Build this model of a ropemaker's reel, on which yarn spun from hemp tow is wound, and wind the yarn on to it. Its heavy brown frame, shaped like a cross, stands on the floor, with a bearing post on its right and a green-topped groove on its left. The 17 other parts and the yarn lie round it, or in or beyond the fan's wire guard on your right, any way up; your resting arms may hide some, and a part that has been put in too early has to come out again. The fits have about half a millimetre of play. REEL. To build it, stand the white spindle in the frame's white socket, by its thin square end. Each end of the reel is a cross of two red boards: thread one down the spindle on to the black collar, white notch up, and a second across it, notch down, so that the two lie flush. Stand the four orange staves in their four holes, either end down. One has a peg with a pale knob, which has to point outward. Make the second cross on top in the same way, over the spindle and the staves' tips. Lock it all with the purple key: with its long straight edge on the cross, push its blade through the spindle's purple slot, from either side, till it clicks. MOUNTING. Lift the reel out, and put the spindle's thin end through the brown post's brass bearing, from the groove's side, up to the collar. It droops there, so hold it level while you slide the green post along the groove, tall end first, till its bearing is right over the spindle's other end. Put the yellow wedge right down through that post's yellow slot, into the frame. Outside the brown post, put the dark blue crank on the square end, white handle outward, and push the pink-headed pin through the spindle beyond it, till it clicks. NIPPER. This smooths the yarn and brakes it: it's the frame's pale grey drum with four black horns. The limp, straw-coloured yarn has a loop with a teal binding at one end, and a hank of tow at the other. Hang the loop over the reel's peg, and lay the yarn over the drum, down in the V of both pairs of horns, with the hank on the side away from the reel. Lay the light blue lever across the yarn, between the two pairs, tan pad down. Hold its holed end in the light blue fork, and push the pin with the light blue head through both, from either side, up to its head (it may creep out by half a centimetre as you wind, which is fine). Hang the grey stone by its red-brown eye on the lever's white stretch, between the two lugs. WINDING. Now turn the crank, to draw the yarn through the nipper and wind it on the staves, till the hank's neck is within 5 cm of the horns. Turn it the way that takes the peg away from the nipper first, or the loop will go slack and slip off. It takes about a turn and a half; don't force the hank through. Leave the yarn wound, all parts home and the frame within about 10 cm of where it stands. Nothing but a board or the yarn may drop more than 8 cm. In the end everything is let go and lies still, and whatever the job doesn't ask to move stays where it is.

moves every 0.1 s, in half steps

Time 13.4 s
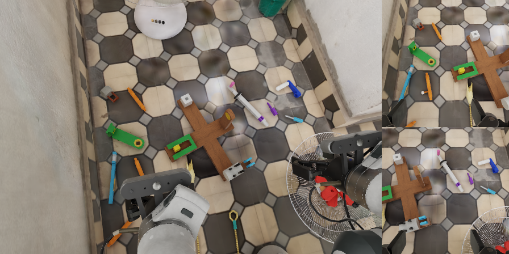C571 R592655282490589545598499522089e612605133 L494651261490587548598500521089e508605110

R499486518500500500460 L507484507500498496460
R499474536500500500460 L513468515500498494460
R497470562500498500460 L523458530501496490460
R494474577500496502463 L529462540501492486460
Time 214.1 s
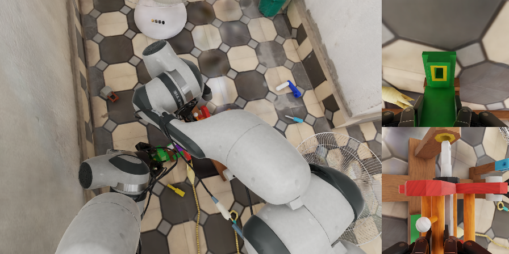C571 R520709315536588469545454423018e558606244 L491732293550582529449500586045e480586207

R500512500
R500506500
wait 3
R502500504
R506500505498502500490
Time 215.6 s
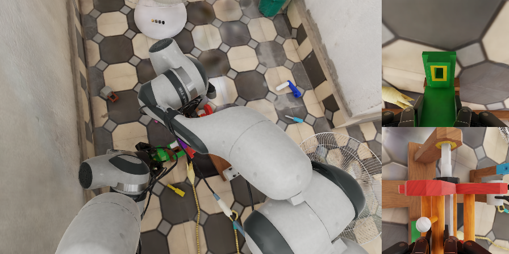C571 R523710317535588467545454423018e559607245 L491732293550582529449500586045e480586207

R515502509
R515502509
R513502507
R511500507
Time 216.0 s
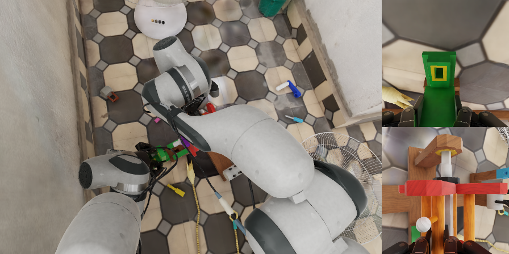C571 R525710318535588467545454423018e560607246 L491732293550582529449500586045e480586207

R513500507
R513500507
R513502507
R513502507
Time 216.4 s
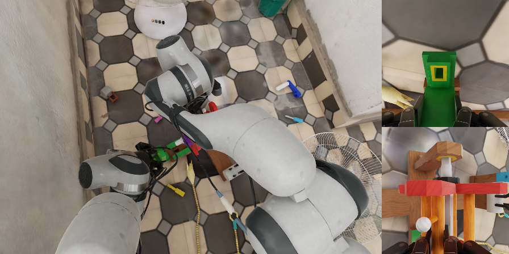C571 R527710320535588467545454423018e560607246 L491732293550582529449500586045e480586207

R513500507
R515500507
R515500507
R513500507
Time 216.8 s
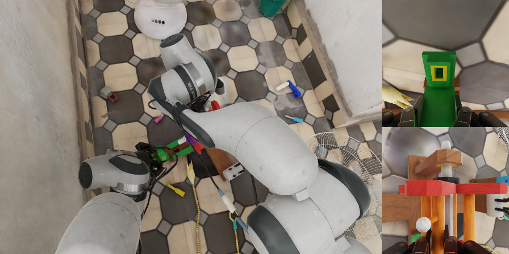C571 R530710321535588467545454423018e561607247 L491732293550582529449500586045e480586207

R513500507
R515500507
R513502507
R510502505
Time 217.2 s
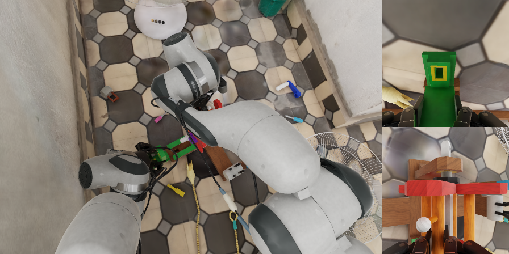C571 R532710322535588467545454423018e562607247 L491732293550582529449500586045e480586207

R510502505
R513502507
R513500507
R508500505
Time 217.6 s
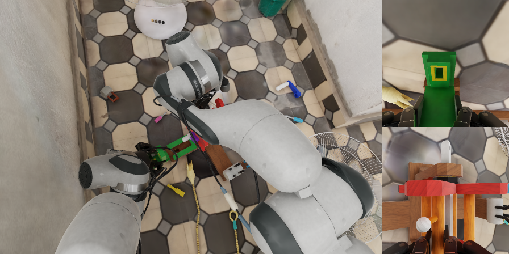C571 R534710323535588467545454423018e562607247 L491732293550582529449500586045e480586207

R504500502
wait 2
L504502504
L508504505
L506506505
L505506508
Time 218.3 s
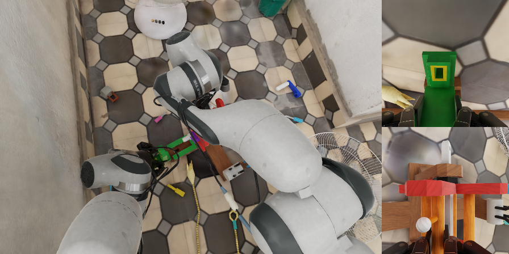C571 R534710323535588467545454423018e562607247 L492733293550582529449500586045e480586207

L505506510
L507504507
L502504504
L504502506
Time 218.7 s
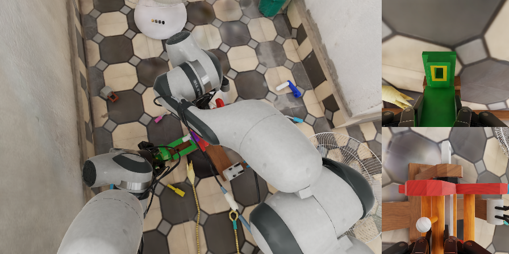C571 R534710323535588468545454423018e562607247 L493733294550582529449500586045e480586208

L509502507
L511502509
L511502509
L511502509
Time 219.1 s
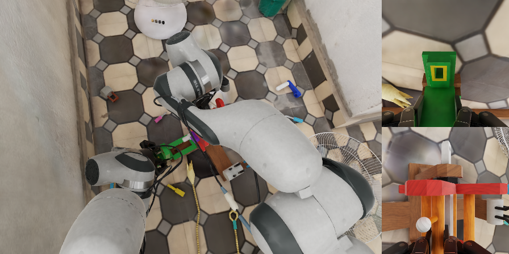C571 R534710323535588468545454423018e562607247 L494733295550582529449500586045e481586208

L511502507
L513502509
L515502511
L513502509
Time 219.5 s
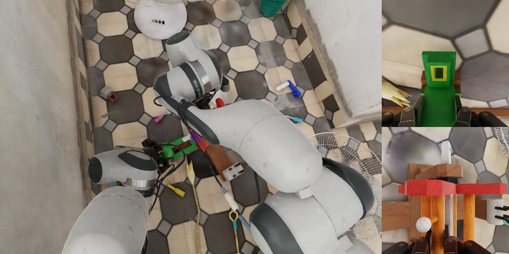C571 R534710323535588468545454423018e562607247 L496733296550582529449500586045e481587209

L511502507
L508502505
L511502507
L513502509
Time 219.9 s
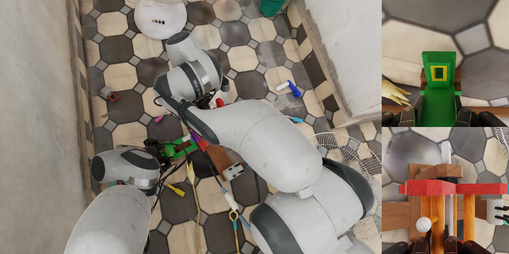C571 R534710323535588468545454423018e562607247 L498733297550582529449500586045e481587210

L509502507
L506502504
L504502504
L504502504
L504502504
L504502504
L504502504
L504502504
L504502504500500502514
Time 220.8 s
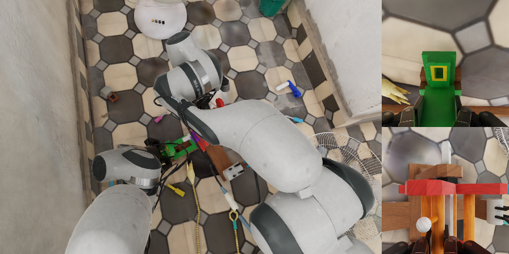C571 R534710323535588468545454423018e562607247 L498733298549582529449500586045e482587210

L504500504500500502507
L502500502500500500507
hold
L494502496
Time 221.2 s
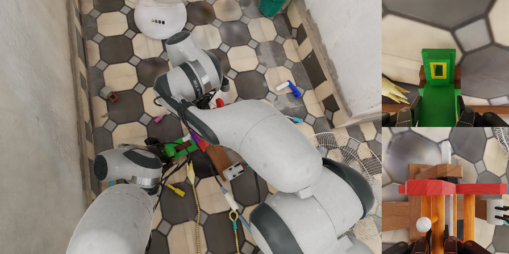C571 R534710323535588468545454423018e562607247 L499733298549582529449500586052e482587210

hold
L485500489496500506500
L468500480493500513500
L451500470489500519500
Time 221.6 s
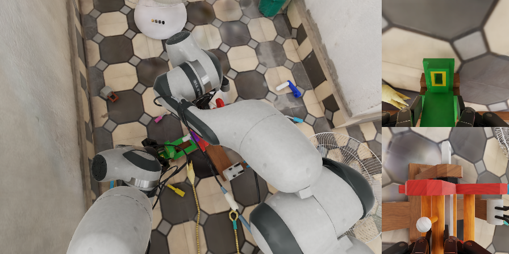C571 R534710323535588468545454423018e562607247 L494733296544586527449499586052e482586209

L449500466487500519500
L447502466486500519500
L447500468486500519500
L460510477491500515500
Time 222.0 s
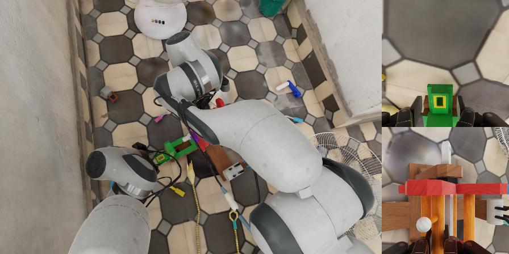C571 R534710323535588468545454423018e562607247 L484734289533593519450500586052e484585206

L476520482495498510500
L491532491
L496534498
L498528504
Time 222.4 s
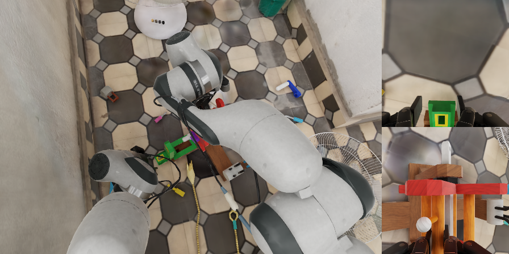C571 R534710323535588468545454423018e562607247 L482739287530594517449500586052e482586208

L498522504
L500510502500500500460
L500502502500500500460
L498498502500500500460
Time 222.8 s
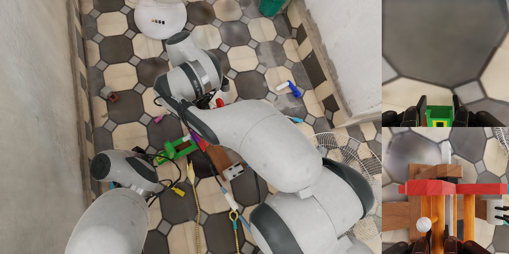C571 R534710323535588468545454423018e562607247 L482741288530594517449500586035e481588211

L498500500500500500460
L500500498500500500469
L500500498500500500478
L500500500500500500488
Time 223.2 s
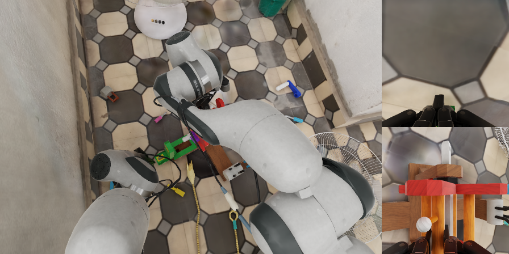C571 R534710323535588468545454423018e562607247 L482741288530594517449500586001e481588211

hold
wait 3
L504500504
L510500505
L511500507
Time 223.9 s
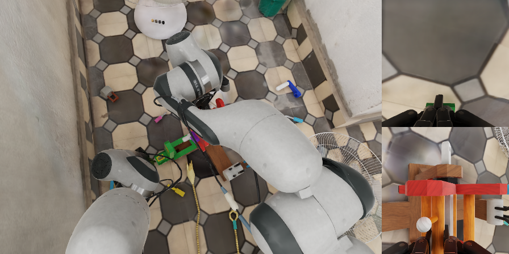C571 R534710323535588468545454423018e562607247 L483741288530594517449500586000e482588211

L511502507
L511502507
L513502509
L515502509
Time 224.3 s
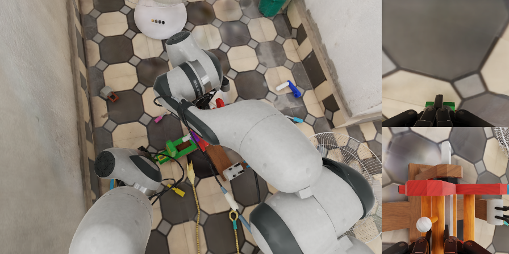C571 R534710323535588468545454423018e562607247 L485741290530594517449500586000e482588211

L515504509
L513504507
L513502509
L513502509
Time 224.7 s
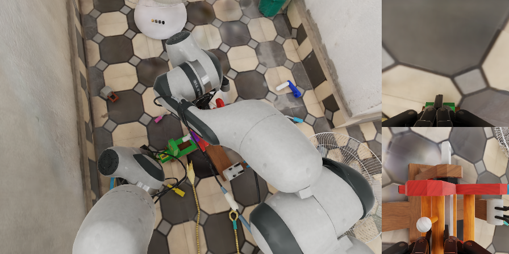C571 R534710323535588468545454423018e562607247 L487741291530594517449500586000e483588212

L515502509
L515502509
L515502509
L513502507
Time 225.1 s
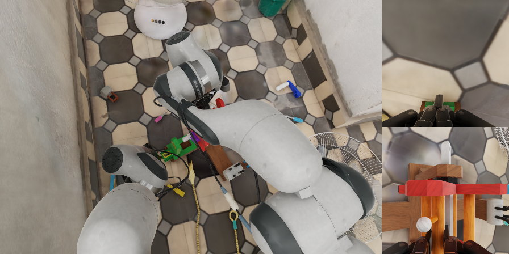C571 R534710323535588468545454423018e562607247 L489741292530594517449500586000e483588213

L513502507
L513502509
L513502509
L513504509
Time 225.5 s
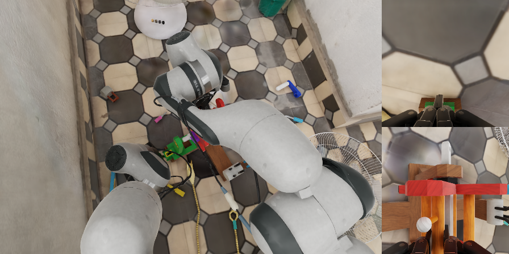C571 R534710323535588468545454423018e562607247 L491741294530594517449500586000e484589213

L515504509
L515502509
L515502507
L513502507
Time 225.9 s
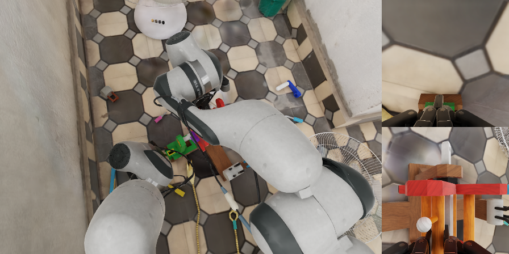C571 R534710323535588468545454423018e562607247 L494741295530594517449500586000e484589214

L513502507
L515502509
L515502509
L513502507
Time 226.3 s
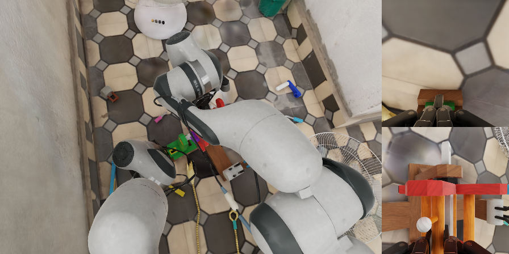C571 R534710323535588468545454423018e562607247 L496741296530594517449500586000e485589215

L511502507
L511502507
L513502509
L515504509
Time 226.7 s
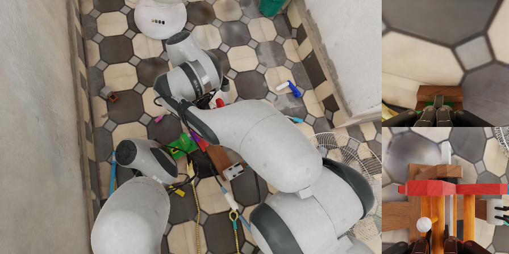C571 R534710323535588468545454423018e562607247 L498741297530594517449500586000e485590215

L510504505
L506502504
hold
hold
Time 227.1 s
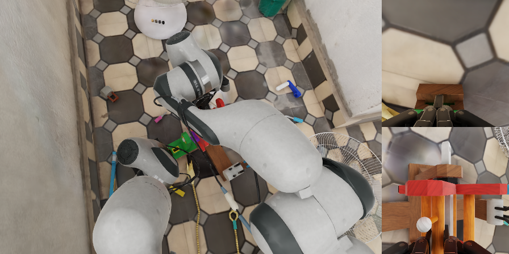C571 R534710323535588468545454423018e562606247 L498741298530594517449500586000e485590216

R500502500500500500514
R500500500500500500510
R500500500500500500510
R494502496
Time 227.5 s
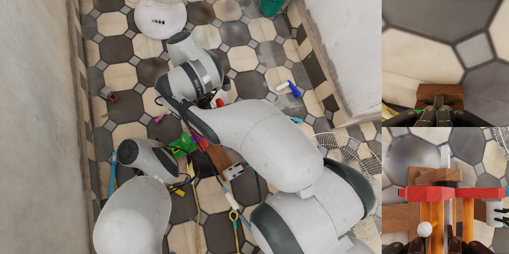C571 R535710324536588468545454423028e562606247 L498741298529594517449500586000e486590215

R484484503 L490484495
R479464514 L479468488
R478440520500496500514 L477458470503508510533
R480434520498490502514 L484464455504516520533
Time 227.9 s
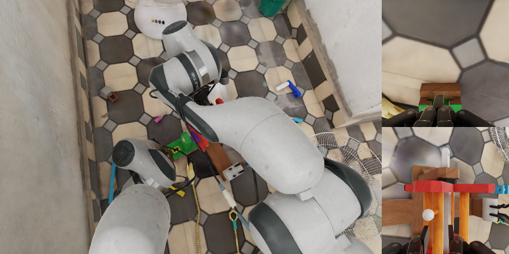C571 R531701326535588469547454424035e562607247 L495735295526595518453496588006e488586210

R495428516496476504511 L508484453504522530531
R507424513493464507500 L519498458507524534522
R523426512493460507500 L521504460505524536513
R529428516493460507500 L517502457505524536500
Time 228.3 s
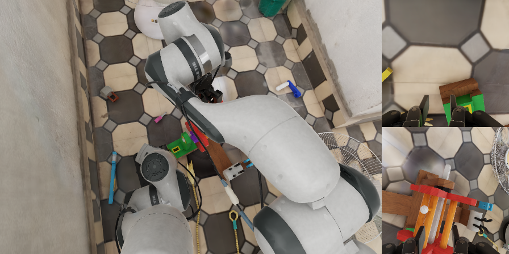C571 R534685329539589474567454442042e563604246 L500734287507598519472484595033e494583203

R540438523493460507500 L515498459501526536500
R544444527492462505500 L517500457501528538500
R553452530492460505500 L522500454499530542500
R557456532492460505500 L526500448500534546500e520492474
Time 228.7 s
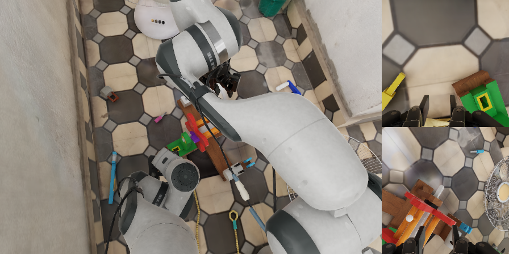C571 R544673335542589481583454467042e568600244 L504735281491598519491481598033e498581200

R561464533492460503500 L524498444498536552500e522492470
R563472535490460503500 L522496448498536552500e524492474
R563482539490460501500 L523494456498532548500
R567486541490460501500 L521496462495524541500
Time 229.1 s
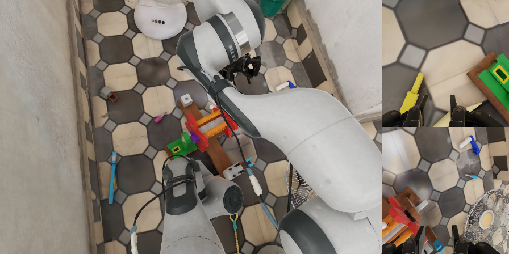C571 R558667343545588487589454497042e572597243 L511734271464591522522485596033e504580196

R567492539492460501500 L515502463489522535500
R565496537490460501500 L517500465489522535500
R567502539490460499500 L523500462487522535500
R567508541490462497500 L523502460485520537500
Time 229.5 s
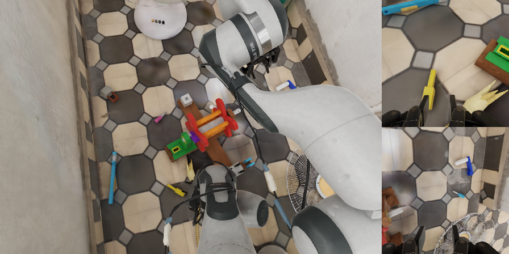C571 R572667351548588494585455527042e577595243 L515734263446581523540501592033e512582195

R567516539490460497500 L521502464485518535500
R565518537490460497500 L521504466485516533500
R565522537490460497500 L512502475488512523500
R563526537488462495500 L505502484491506517500
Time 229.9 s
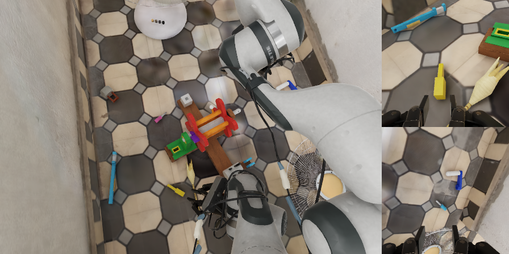C571 R586671359551586501572457555042e581595243 L520735257433570523549518586033e521585197

R561534537487462493500 L498500494495502508500
R559538537487462493500 L498500496
R557546536487462493500 L498498498
R555546534487462493500 L494498496
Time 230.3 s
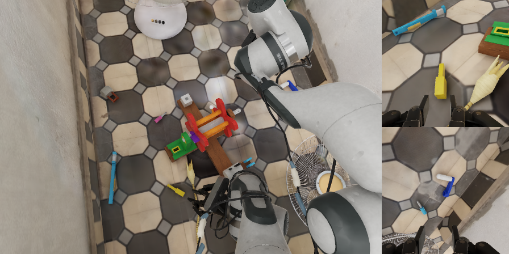C571 R599679366554584507550460577042e585596246 L520735257431569523549520585033e522586198

R551552534487462491500 L494498496
R547556530487462491500 L496498498
R544562529485462491500
R542562527485464489500
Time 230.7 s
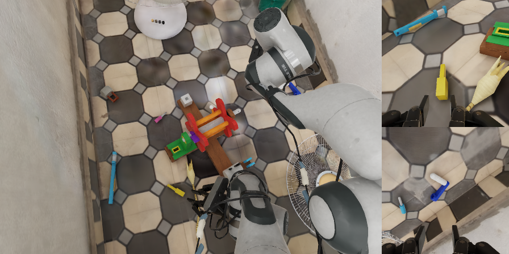C571 R610691371557581514524468592042e587598249 L519735256431569522548521585033e522586198

R538564527487464487500
R532568525487464487500
R530572520485464489500
R528570520485464487500
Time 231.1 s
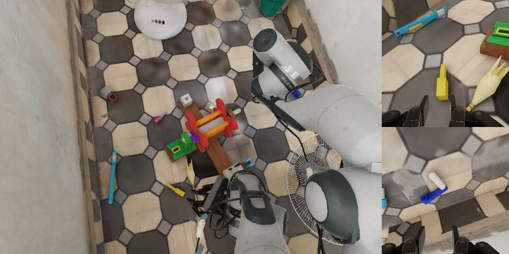C571 R617706375560578520495478597042e589603254 L519735256431569522548521585033e522586198

R522574518485466485500
R517576515485466485500
R513576513485466485500
R513576511485466485500
